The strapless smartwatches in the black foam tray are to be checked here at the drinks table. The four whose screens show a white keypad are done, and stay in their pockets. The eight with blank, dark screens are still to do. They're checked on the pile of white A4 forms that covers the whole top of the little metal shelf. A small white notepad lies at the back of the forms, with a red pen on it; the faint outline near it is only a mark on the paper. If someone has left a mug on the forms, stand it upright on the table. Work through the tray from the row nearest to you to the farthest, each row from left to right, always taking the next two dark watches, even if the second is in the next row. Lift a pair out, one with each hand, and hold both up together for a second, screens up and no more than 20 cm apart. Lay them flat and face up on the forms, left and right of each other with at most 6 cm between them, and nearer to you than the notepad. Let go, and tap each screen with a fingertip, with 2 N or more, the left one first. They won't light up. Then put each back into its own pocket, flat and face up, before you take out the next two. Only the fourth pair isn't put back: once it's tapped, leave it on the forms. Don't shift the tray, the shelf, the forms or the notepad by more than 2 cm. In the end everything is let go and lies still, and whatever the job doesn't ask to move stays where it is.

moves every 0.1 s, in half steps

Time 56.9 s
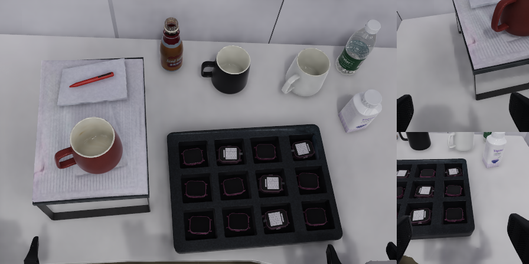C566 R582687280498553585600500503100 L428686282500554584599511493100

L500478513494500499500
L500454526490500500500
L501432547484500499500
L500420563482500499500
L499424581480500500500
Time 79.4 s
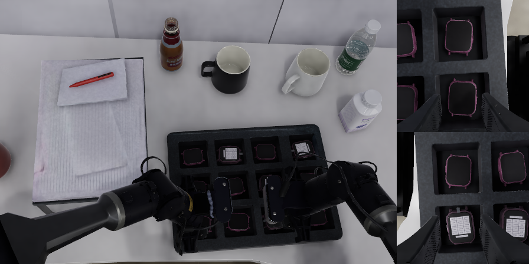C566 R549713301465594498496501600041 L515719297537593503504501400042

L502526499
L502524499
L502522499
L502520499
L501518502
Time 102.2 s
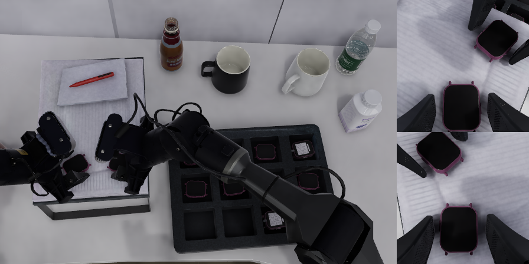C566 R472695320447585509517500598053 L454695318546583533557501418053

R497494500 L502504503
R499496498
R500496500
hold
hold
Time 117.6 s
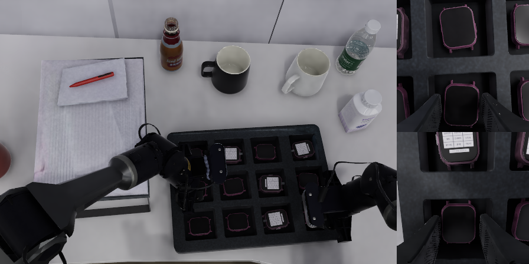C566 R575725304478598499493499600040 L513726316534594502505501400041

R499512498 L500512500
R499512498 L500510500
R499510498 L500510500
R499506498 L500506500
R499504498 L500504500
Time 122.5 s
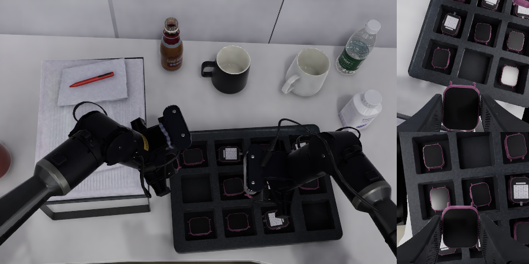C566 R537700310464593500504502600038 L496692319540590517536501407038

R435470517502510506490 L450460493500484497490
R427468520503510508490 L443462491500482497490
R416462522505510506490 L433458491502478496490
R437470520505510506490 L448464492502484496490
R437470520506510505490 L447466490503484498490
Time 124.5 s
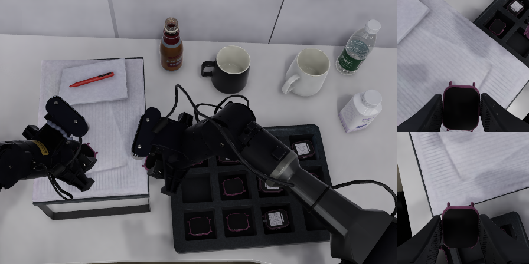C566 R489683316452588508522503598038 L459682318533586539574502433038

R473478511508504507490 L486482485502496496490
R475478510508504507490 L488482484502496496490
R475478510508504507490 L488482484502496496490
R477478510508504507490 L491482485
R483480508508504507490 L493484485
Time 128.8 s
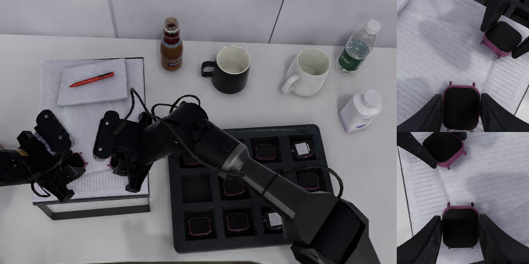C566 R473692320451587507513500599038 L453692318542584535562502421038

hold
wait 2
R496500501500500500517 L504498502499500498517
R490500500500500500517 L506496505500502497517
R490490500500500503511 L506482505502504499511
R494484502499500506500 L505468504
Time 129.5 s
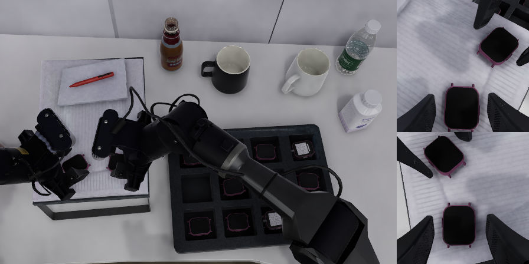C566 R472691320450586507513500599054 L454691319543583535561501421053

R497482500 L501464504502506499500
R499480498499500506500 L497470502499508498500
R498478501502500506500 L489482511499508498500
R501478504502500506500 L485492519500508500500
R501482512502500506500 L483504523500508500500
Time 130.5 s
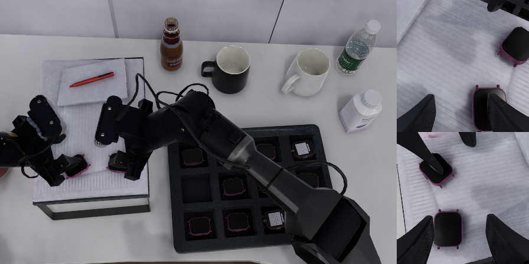C566 R471686324444582508514500599054 L450692325546582533557501418053

R504512522 L496524498
R505516516 L495520496
R504518512 L494522495
R503522508 L494520495
R502526506 L496500498
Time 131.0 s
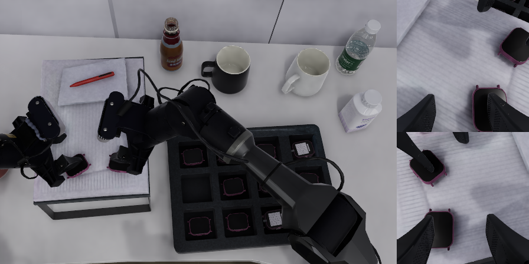C566 R472688327444583508513500599054 L450693325548581535557501418053

R501532504 L499480498
R504538505 L500468497
R505542506 L501460494
R505532506 L509466485
R505524506 L513474480
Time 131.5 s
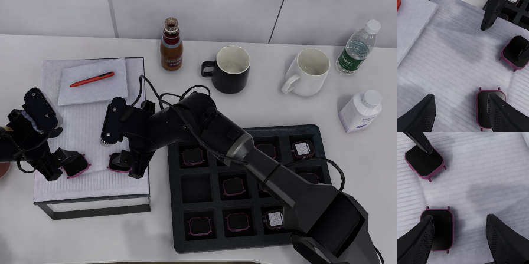C566 R472692327443582507513500599054 L449688326546582535559502419053

R505522506 L516482472
R505522506 L518486468
R504500505 L519492465
R502480506 L519502463
R501466502 L516506468
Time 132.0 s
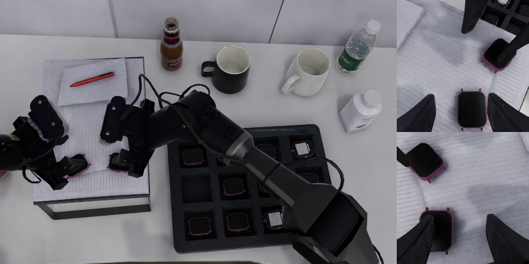C566 R472691327444582507513500599054 L453686321546582534558501418053

R502458496 L510506474
R501466479 L506506485
R500480464 L501508492
R499494456 L501510494
R496502452 L499512496
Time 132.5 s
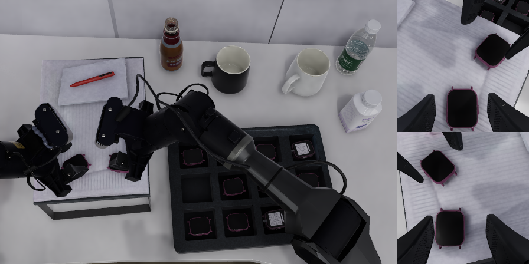C566 R472687322445583507513501599054 L454689319546582533558500419053

R497512470 L499516496
R497518487 L500518497
R499510498 L502510496
R500508500 L503508498
R500506500 L503508498
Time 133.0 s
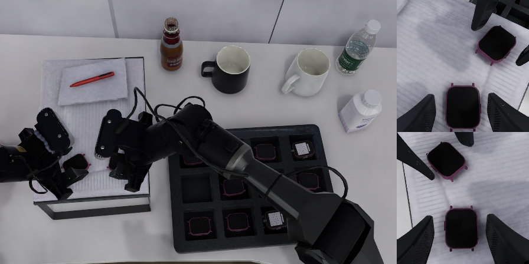C566 R471691320445584507514501599054 L453692319545583533558501419053

R499508498 L503510498
R499506498 L503508498
R499506498 L503510498
R498506497 L503512498
R496504498 L503510498
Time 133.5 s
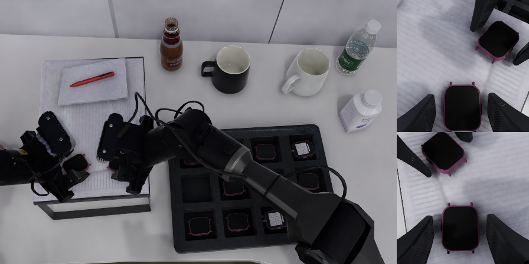C566 R472695320446584507514501599054 L453695318545583534558501418053

R496498498 L503506498
R498494497 L503502498
R498494497
R498494497
R498492497
R498492497
R498492497
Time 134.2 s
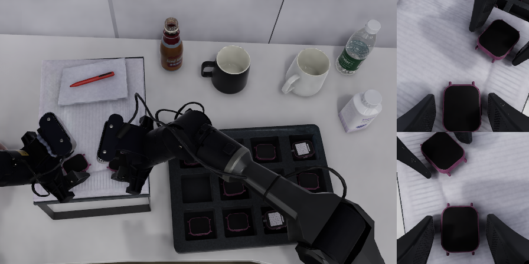C566 R472695320445583508514500599054 L454695318545583534558501418053

R498494497
R498496497
hold
hold
hold
hold
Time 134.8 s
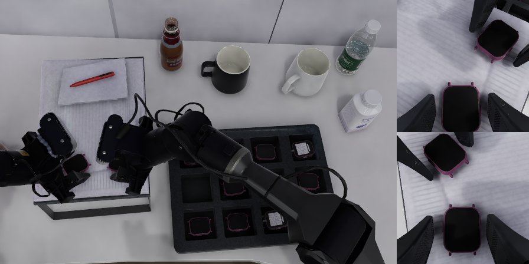C566 R471694320445583508514500599054 L454695318546583533557501418053

R500498500500500500474 L500500500499500498474
R500498500500500500474 L500500500499500498474
R500498500500500500487 L500500500500500500486
R500500500500500500491 L499500498500500500490
R500490500500500500491 L500492500499500498490
R500482500500500500491 L500484500500500500490
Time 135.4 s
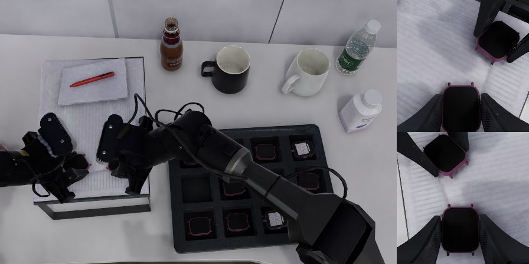C566 R471694320445583508514500599038 L454695318546582533557501418038

R500468500 L502468499
R503458498 L500456500
R522464496498498494490 L503452500500502503490
R542474496499498488490 L507454500
R565488496499496486490 L518460501498506507490
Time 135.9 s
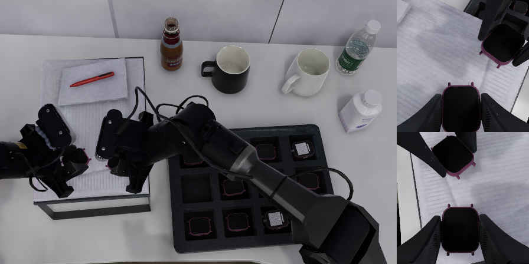C566 R473687318445583506512501599038 L456688318546583532556501417038

R582498498499496483490 L528466501496508508490
R596512500499496483490 L537474502496510508490
R600522496498494481490 L542482503496510508490
R582522498499494483490 L535490503498508507490
R580524496499494486490 L536492505498508507490
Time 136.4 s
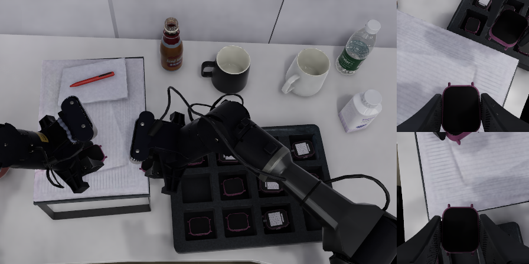C566 R489687317452587505510500599038 L464684319545585526549501413038

R585526495499494486490 L541492504499510506490
R586528494497494487490 L544492504499510506490
R588528493499494488490 L547494502499510506490
R590528489497494490490 L550496502499510506490
R590530489498494491490 L551496504499510506490
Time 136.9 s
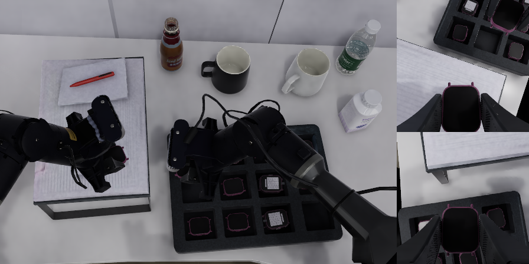C566 R506691316457590504507499600038 L474684318545587520541500409038

R589530487497494492490 L552498505501510504490
R590532486497494492490 L553500507501510504490
R590532486497494492490 L555502506502512503490
R564524488496494495490 L539498508504508502490
R563524487496494495490 L537500509504506502490
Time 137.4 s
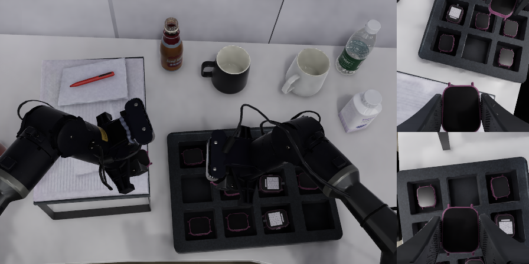C566 R522695314460592503504499600038 L484685317544589514533499406038

R571528484495494494490 L544504511504506502490
R584532481495494494490 L554508511505510504490
R563526484495496494490 L541504511506506501490
R564526481495494494490 L540508510506506501490
R571528478495494494490 L543512510506508501490
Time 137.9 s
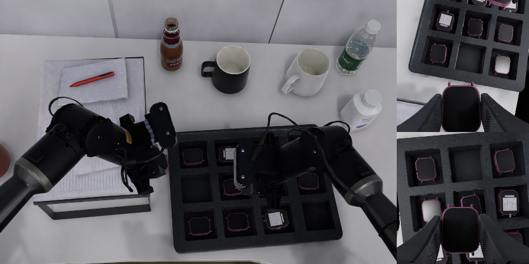C566 R535699313462593503502497600038 L493689317543590511527499404038

R585534475495494494490 L550516509505510504490
R560526479494496495490 L537510509505506504490
R559526478495494494490 L536514510507506502490
R567528476495494494490 L541520511507506502490
R578532473495494491490 L546526510505508504490
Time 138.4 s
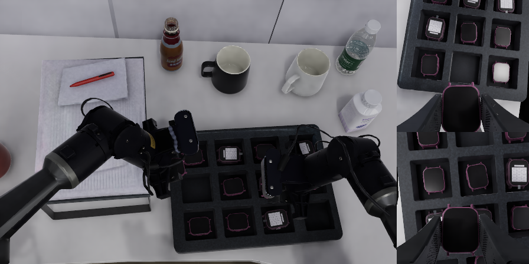C566 R548704311465594503500497600038 L501694316541591507520499402038

R584534471494492489490 L547534509505510504490
R586536471496492488490 L547542509505510504490
R576532471494492489490 L540536510505508504490
R578532470493492488490 L539544508506508505490
R581532468493492485490 L539552508506510505490
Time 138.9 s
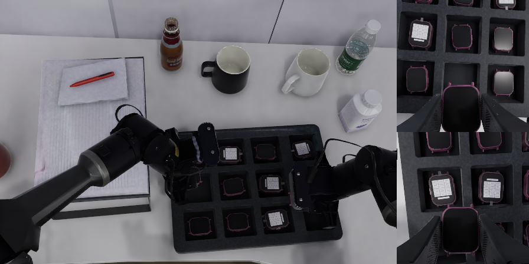C566 R564709308471596504498496600038 L509705316537593504514498401038

R561526471493492488490 L530538510505508504490
R554528471491492489490 L523542510505506504490
R550530474491492492490 L520548510506506505490
R540526477492494493490 L517534509507506502490
R525538483494496495490 L510538507506504501490
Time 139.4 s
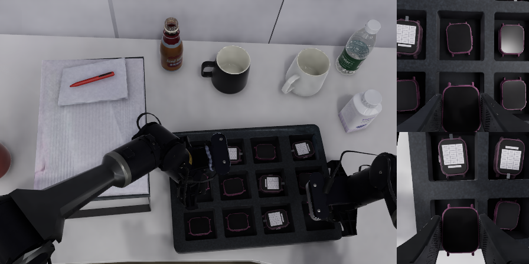C566 R573713304476597501493497600038 L513715316534594502510499401038

R513548487492498496490 L505538509506502501490
R508546491493498498490 L505532509
R507542492493498498490 L505530506
R507538492 L505526506
R504536489494498499490 L504524505
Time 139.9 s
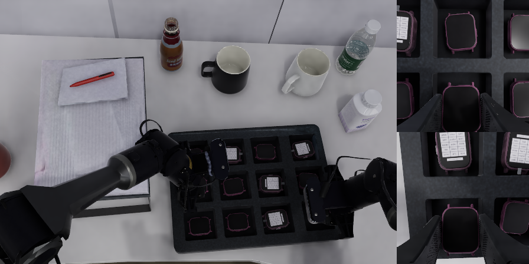C566 R574720305478598501493497600038 L513722316533594503510500400038

R504528489494498499490 L504514505
R501526489493500500490 L505512504
R501526489493500500490 L506510505
R501528489493500500490 L505514504
R500522490494500502490 L504510505
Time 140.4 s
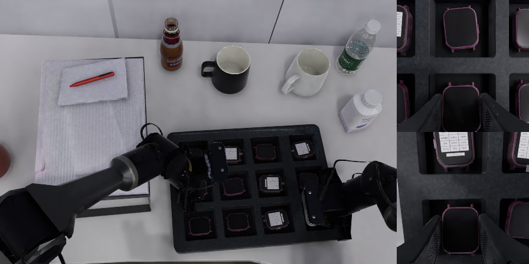C566 R575723304479598501493497600038 L513725316533594503510500400038

R500520490494498502490 L504510505
R499522488494500502490 L504510505
R500520487493500500490 L504506505
R501516489493500500490 L504502505
R500512490493500500490 L504498505
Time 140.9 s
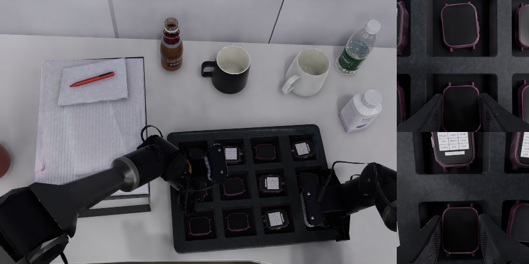C566 R574725305478598502493497600038 L513727316533594503509500400038

R499510488493500500490 L504498505
R499510488494500502490 L504498505
R501510489494500502490 L502498503
R500508490494500502490
R501504494
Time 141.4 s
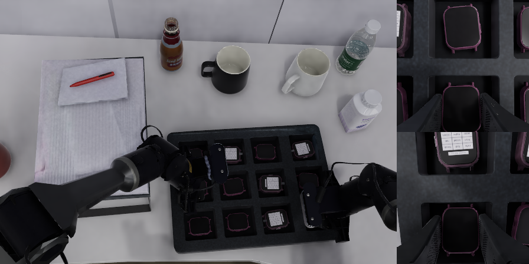C566 R574726304478598500493499600038 L513727317534594504509501400038

R501502494
R499500496
hold
hold
hold
R500500497497498500514 L500500500500500500514
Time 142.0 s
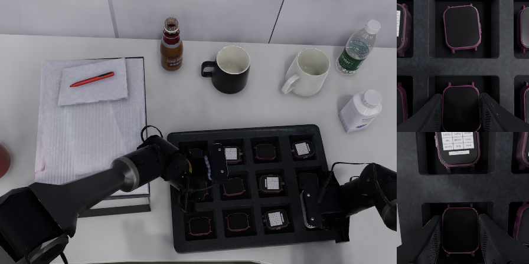C566 R574726303478597499493499600040 L513727317534594504509501400040

R500500497498498501509 L500500500500500500509
R500496500500500500505 L500494500500500500505
R500492500 L500492503
R500482500 L500482503
R500472500 L500472503
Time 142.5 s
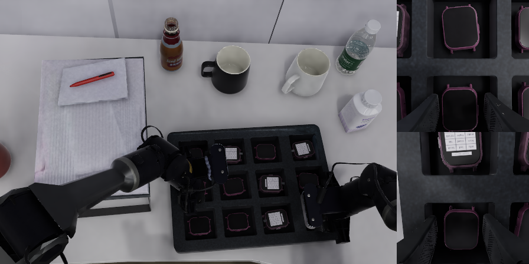C566 R574725303477597498492500600047 L513726316534594504509501400046

R501458502 L498458501
R502450503 L498446501
R505440506 L497438500
R505434506 L497430500
R505444519505502496500 L507436500
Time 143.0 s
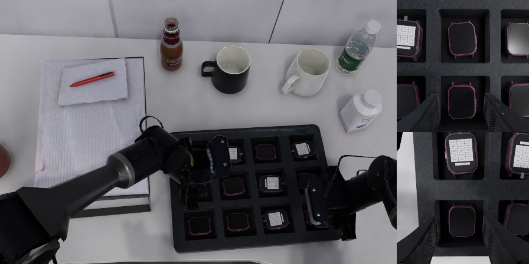C566 R573716303476597498492501600047 L514716317534594504509501400046

R502458532506504498500 L520444500500500500500
R500474546507504500500 L534460502500498497500
R499482554506504501500 L544472501
R498490562504506502500 L551490504499496498500
R496492566501506504500 L552500503499496498500
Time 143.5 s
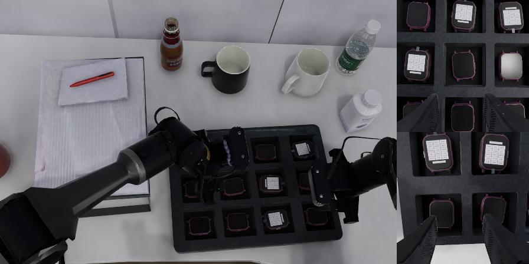C566 R574712312475597500495499600047 L523709318538592506511502401046

R494498565500506507500 L554510504499496498500
R494500560500506507500 L551514504499496498500
R494500542 L535510503
R494502535 L528512506502496499500
R497504532500502503500 L526512508
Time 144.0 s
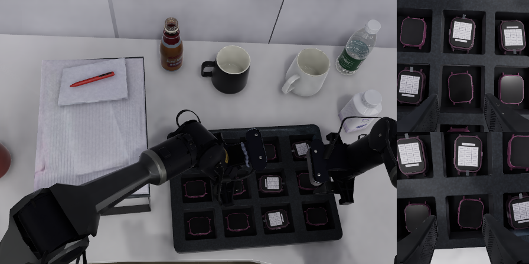C566 R573713320472596499497500600047 L531712318539592505512500401046

R498504530 L525512509
R497508522 L516514505
R498510517 L509514505
R498512514 L505514506
R498514514506502501500 L501516504
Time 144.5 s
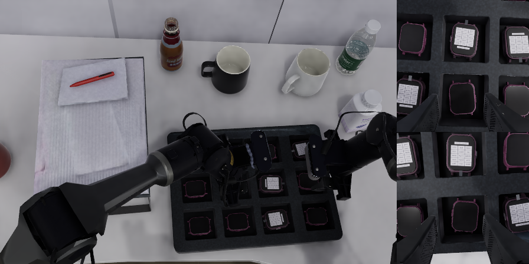C566 R573716322470595497498502600047 L534715319540592506513501401046

R499516511506500501500 L500520503
R500518510 L500522503
R502514509 L500516503
R502508509 L498512501
R502504509 L498506501
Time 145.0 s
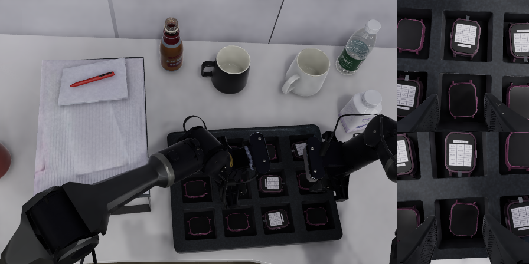C566 R573718322470595497497502600047 L534718319539592507514501401046

R502502509 L498504501
R502500509
R502502509
R500502507
R501500504
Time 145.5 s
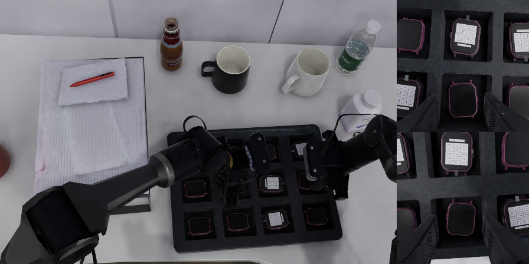C566 R573718323470595499498500600047 L534718319539592507514501401046

hold
hold
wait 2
R500512500502502499494 L500514500499500508494
R502524499500504497494 L500526497497502515494
R503522500 L501522494497502515500
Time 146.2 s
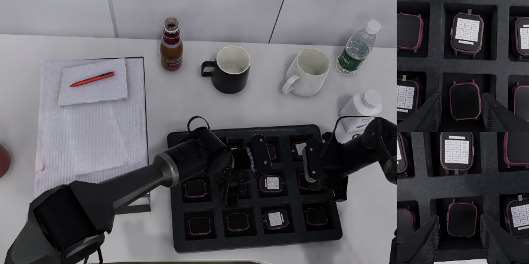C566 R573720323471596500499500600042 L534721319535593506513502401041

R501522502 L500520493497500510500
R500522500 L501516494
R497520500 L502512496
R497518500 L502514499
R498516501 L503516498
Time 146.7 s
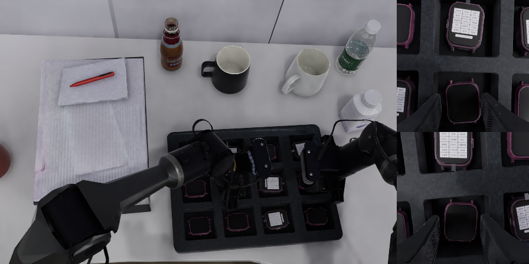C566 R573724323471596500500500600042 L533725319532594505512501401041

R497512500 L503512498
R497512500 L503512498
R497512500 L502510499
R497510500 L502510499
R497510500 L500510497
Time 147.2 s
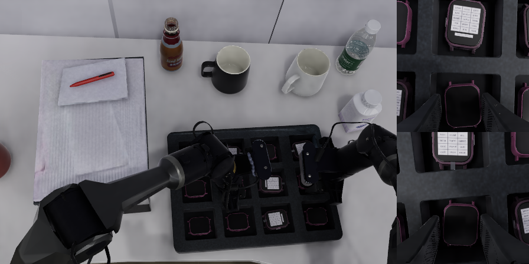C566 R574727323471596500500500600042 L533726319532594506513502401041

R497506500 L502510499
R497504500 L502510499
L499506498
hold
hold
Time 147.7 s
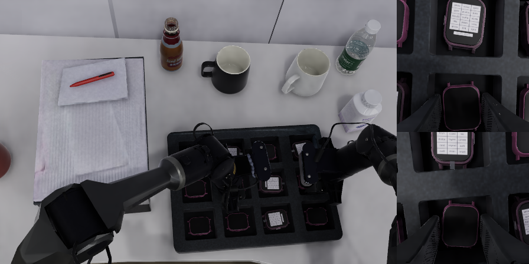C566 R574727323471596500500500600042 L534728319532594506513501401041

hold
hold
R500500500500500500487 L500500500500500500487
R500500500500500500487 L500500500500500500487
R500500500500500500490 L500498500500500500490
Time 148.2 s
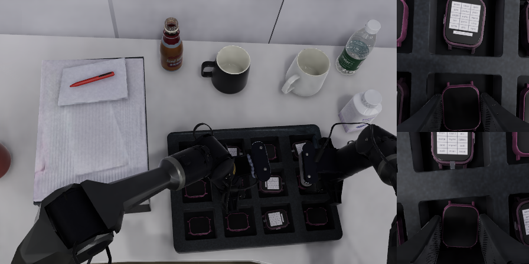C566 R573727323471596500500500600038 L533728318532595505513501401038

R500500500500500500490 L500498500500500500490
R500494500500500500490 L500494500500500500490
R500490500 L500488500
R500480500 L500480500
R500472500 L500472500
R500458500 L500460500
R501450502 L500448500
R501440502 L500434500
R503434500 L500424500
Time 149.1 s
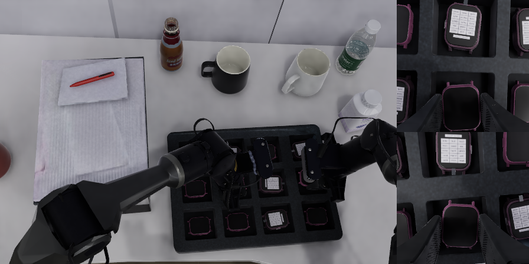C566 R573720323470595500500500600038 L533722318532595504513500401038

R484436499501500502490 L487420503502496496490
R468440497502502503490 L472418504502494496490
R446446499502506506490 L454420505502490493490
R432450500500508507490 L438424505502488493490
R444460500500508507490 L448446505501488494490
